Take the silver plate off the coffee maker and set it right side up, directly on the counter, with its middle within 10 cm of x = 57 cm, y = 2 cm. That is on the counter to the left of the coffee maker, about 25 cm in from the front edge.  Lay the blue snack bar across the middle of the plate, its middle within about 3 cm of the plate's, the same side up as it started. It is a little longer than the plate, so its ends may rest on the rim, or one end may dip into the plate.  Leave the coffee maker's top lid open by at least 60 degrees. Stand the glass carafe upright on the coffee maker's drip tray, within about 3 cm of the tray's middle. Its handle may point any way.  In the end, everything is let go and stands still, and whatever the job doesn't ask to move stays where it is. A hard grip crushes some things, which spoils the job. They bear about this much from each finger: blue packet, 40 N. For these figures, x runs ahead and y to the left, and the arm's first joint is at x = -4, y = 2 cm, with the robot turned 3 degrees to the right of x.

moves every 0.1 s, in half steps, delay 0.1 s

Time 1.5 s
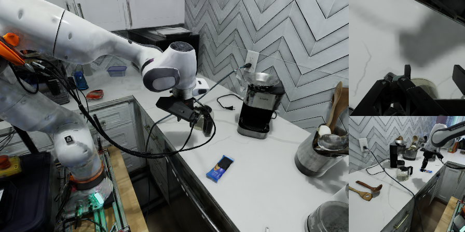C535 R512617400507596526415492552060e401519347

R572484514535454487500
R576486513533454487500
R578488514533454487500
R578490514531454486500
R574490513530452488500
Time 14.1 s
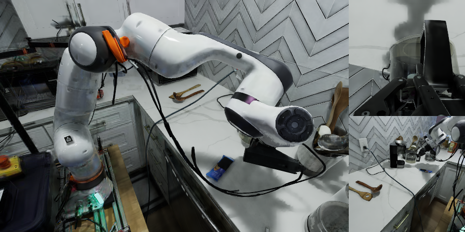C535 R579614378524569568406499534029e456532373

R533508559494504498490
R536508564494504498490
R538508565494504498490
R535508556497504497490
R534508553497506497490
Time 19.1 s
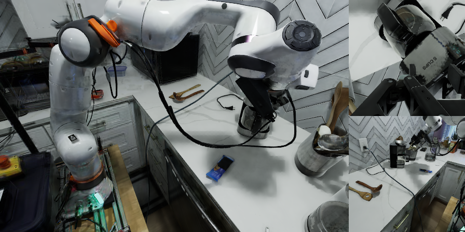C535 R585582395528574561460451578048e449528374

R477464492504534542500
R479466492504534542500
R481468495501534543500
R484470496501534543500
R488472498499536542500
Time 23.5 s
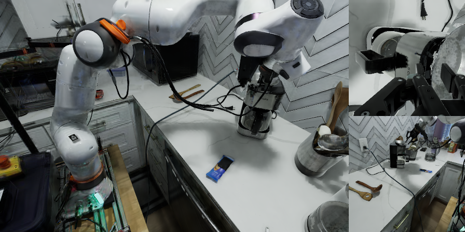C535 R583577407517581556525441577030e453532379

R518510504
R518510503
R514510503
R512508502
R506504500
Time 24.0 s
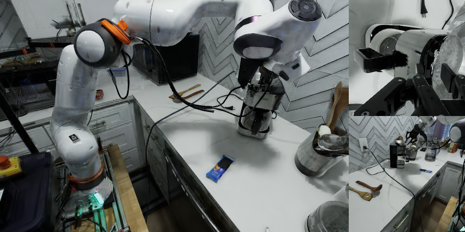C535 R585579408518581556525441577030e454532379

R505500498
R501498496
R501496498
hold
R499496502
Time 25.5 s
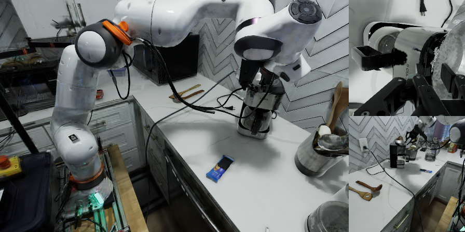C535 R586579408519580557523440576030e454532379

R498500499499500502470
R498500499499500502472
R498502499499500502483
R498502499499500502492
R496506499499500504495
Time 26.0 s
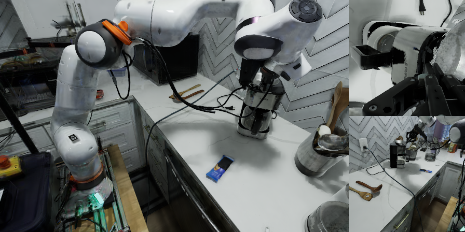C535 R586578408520580557523440576005e454532379

R496508499499500504495
R496508499499500504495
R496508499
R498508499
R499508497
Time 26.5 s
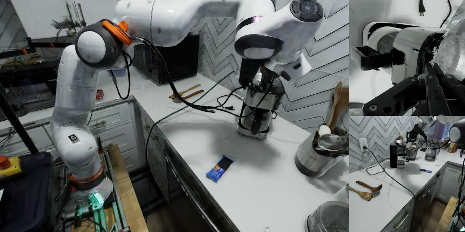C535 R586578408519580557524440576005e454532379

R499508497
R499508497
R501508498
R501508498
R501508498
R501508498
R501508498
R501508498
R501508498
R469480503
R439454509
R411456520
R393462531
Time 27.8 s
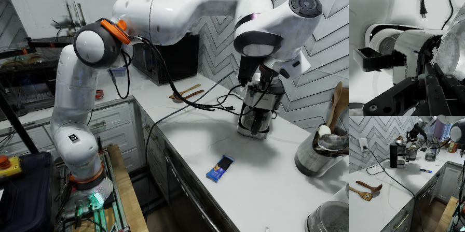C535 R583577409518582555524442578005e452531378

R389472536508502496495
R390482538511502493495
R387488539513502494495
R387492541513502494495
R386502543513502494495
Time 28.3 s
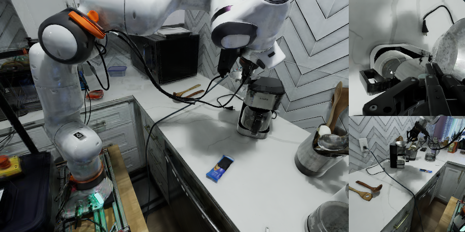C535 R565575414516584552525446580005e436522369

R388512544513500494495
R392520543513500494495
R403538537513500494495
R415552533512502492495
R426562528511502493495
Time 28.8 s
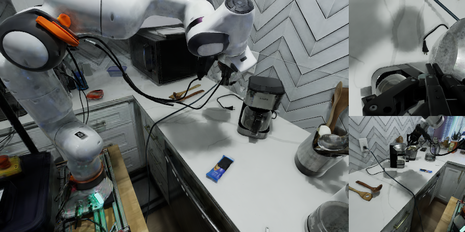C535 R549581421516583553525444579005e424519357

R439572522509502493495
R451578516509502493495
R461580513509502493495
R470584512510500491496
R476584512510500491496
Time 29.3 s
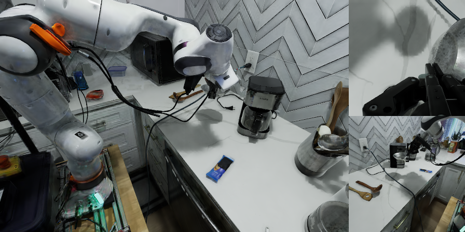C535 R541598423515583553527445579005e421518354

R483584511510500491496
R490586509508500490496
R495590507508500490496
R498592506506500489496
R500596504503500491496
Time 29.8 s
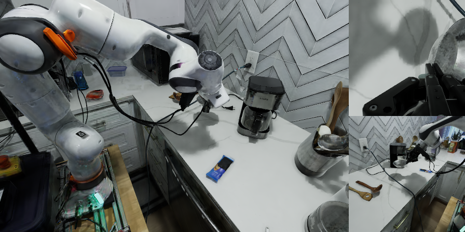C535 R538615424515582556526442577005e423519357

R501596503503500491496
R504576501502500490496
R507568498502502490496
R510556497500502489496
R508550496502502490496
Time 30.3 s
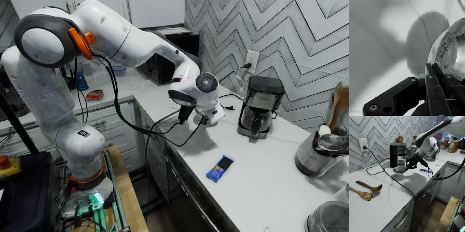C535 R537629425515581557526441577005e428519364

R508540495500502489496
R507534492499502491496
R507528492499502491496
R509522493501502492496
R508512495502502490496
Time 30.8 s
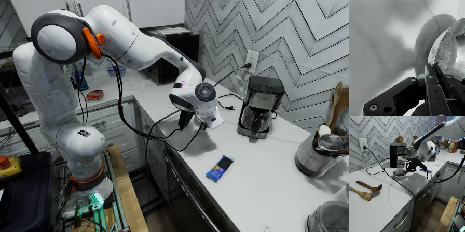C535 R537637426515581557526442577005e432521370

R508510495502502490496
R508510495501502492496
R508512495499502491496
R508514495499500491496
R508510495499500491496
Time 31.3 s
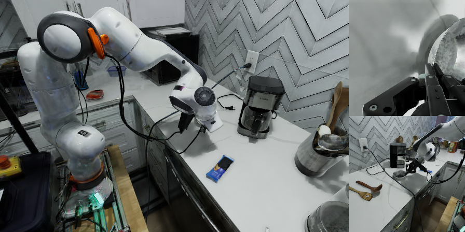C535 R537640426516581557526441576005e433521372

R507510494499500491496
R507508494498502493496
R505508493498502493496
R505508493498502493496
R505508493498502493496
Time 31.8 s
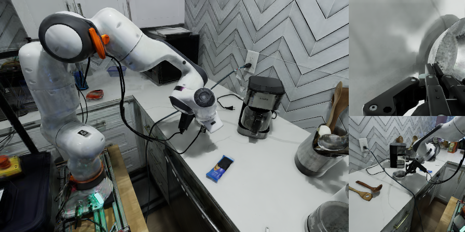C535 R537640426516580558525440576005e433521373

R505506491498502495496
R501506492
R499504491
R498504493
R496504494
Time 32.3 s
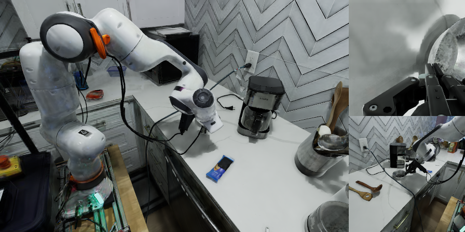C535 R538640426519580557524440576005e433521373

R496504494
R496504494
R496504494498500499540
R496502494498498499540
R494496493500498500540
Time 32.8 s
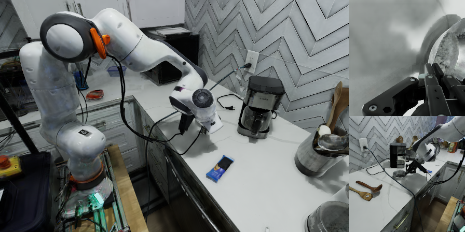C535 R538642424519581556525441577015e433521373

R497482497502496501540
R496448477501492498540
R488424451496490499538
R490416428492480499529
R491410420490472498520
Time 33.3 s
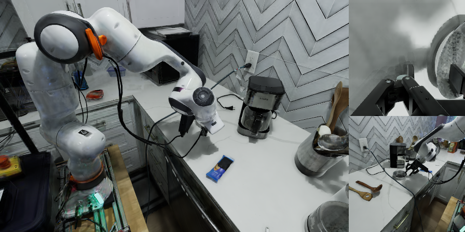C535 R538639417517584551519446582061e431521368

R489428445496476500511
R492442448493474502500
R496454447487468501500
R501458439481460499500
R509458429477456498500
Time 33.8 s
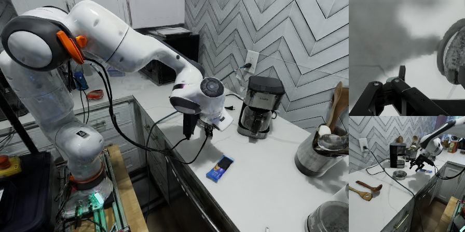C535 R537632406512588547503453588072e427519359

R512460421475454497500
R513464418475454497500
R514468416473454498500
R515474414471454498500
R516476412471454498500
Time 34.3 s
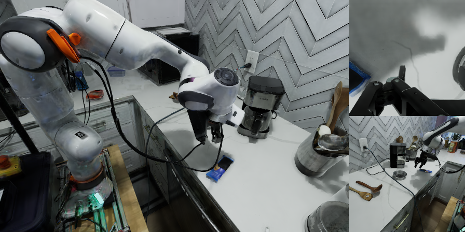C535 R539628393504594535476467591072e428519358

R518478411471454498500
R517480408469454497500
R517480408469454497500
R516480412470458500500
R514480422474464501500
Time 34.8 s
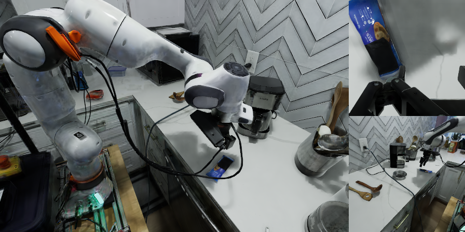C535 R541627378501598519449484585072e429520359

R513480430477470500500
R510482450482480502500
R508482456487482501500
R508482460487484501500
R508480460489486502500
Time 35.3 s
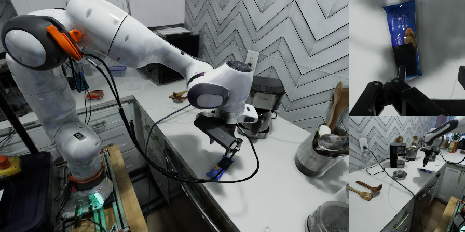C535 R542627369501600508435494576072e430520360

R508480462489488502500
R509480463489490502500
R509480465489490502500
R509480465489490500500
R507480469491492501500
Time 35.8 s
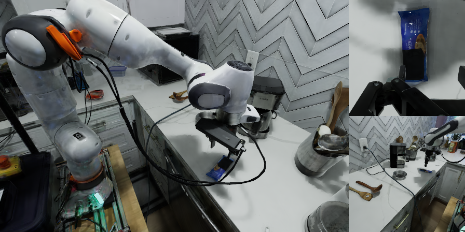C535 R543627365501600503429499570072e430520360

R507480475493496502500
R508480479
R506480483
R506480483
R506480483
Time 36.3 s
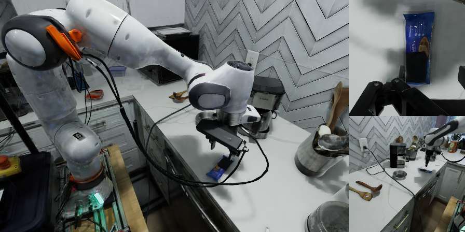C535 R543627363501600502427500568072e430520360

R505482487
R503488492
R501494498
hold
hold
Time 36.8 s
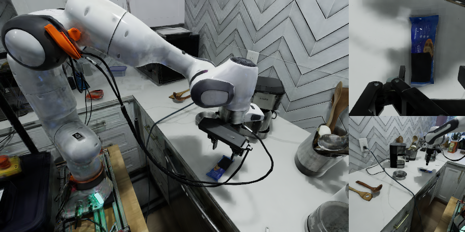C535 R544624361501600500427500569072e430520360

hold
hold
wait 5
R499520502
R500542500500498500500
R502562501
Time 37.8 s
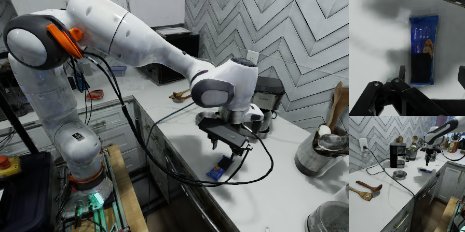C535 R544625361500600500427500569072e431520361

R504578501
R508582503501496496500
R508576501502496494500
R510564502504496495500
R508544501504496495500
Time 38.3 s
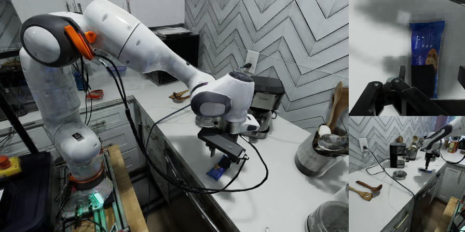C535 R543637361498600498426500568072e436521366

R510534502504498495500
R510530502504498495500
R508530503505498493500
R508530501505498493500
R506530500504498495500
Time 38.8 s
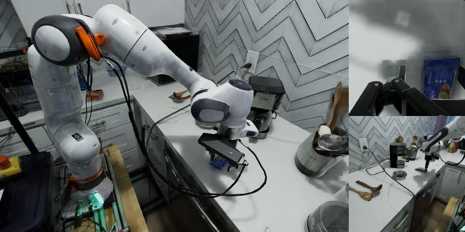C535 R544641361498600499426500567072e439523369

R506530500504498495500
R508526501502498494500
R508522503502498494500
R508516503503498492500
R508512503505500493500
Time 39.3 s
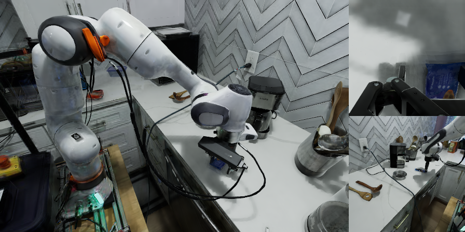C535 R544644361498600498425500567072e440523371

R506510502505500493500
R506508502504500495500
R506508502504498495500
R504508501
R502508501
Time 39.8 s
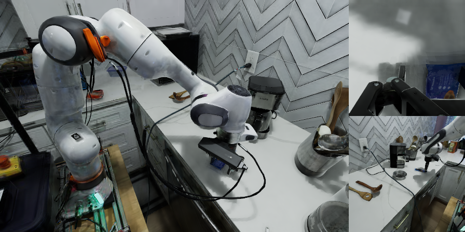C535 R544645361499600500425500566072e440524371

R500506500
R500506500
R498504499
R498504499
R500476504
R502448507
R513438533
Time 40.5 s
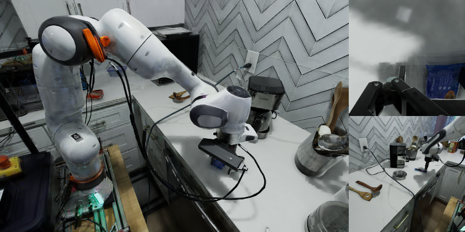C535 R545644361501600501425500566072e440523371

R522432557500498500500
R524450573
R522470572
R515484557495502507500
R509504533495504507500
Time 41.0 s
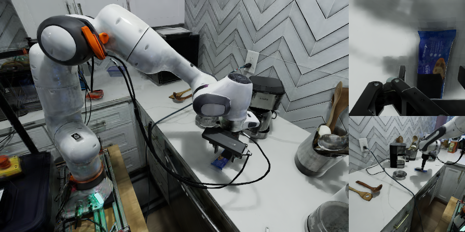C535 R550638371504600502423502563072e439523371

R505516517495504507500
R504522508495506507500
R505512504496506505500
R507508505497504503500
R509506503
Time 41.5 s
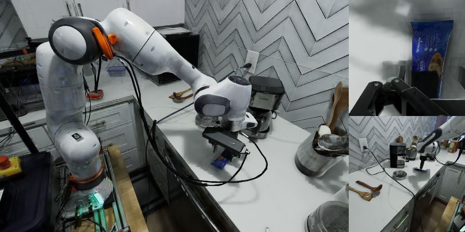C535 R549642374501600501423501563072e442525374

R509506503
R509508503
R508510501
R508510501
R506504500
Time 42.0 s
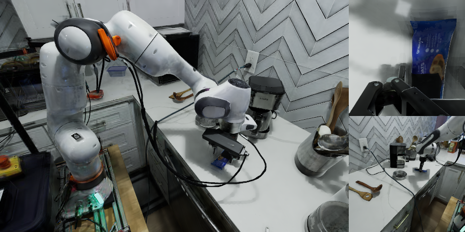C535 R550645374501600500423501564072e443526376

R506498500
R506494502
R506492502
R506492502
R506492502
R504492501
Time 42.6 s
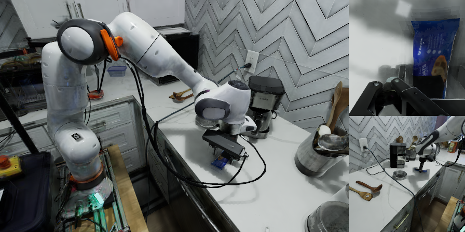C535 R550646374501600500424501565072e444526377

R502494501
hold
hold
R496500500
R496500500
hold
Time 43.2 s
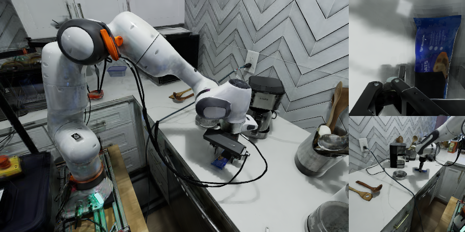C535 R551646374501600500424501564072e444526377

hold
hold
hold
hold
R501500498500500500463
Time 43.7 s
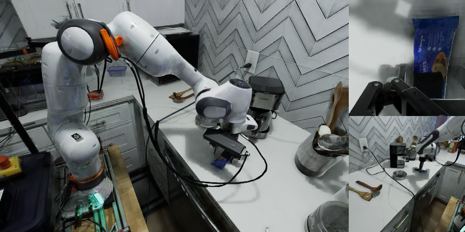C535 R551645374501600500424501564072e444526377

R501500498500500500463
R500500500500500500466
R500500500500500500476
R500500500500500500485
R500502500500500500494
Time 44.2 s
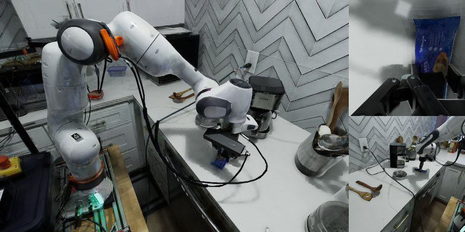C535 R551645374501600500424501564041e444526377

R500502500500500500494
R500502500500500500494
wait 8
R499458508500506500490
R497416518500510500490
R494392551500516500490
R488378583501520498490
R481402604501520498490
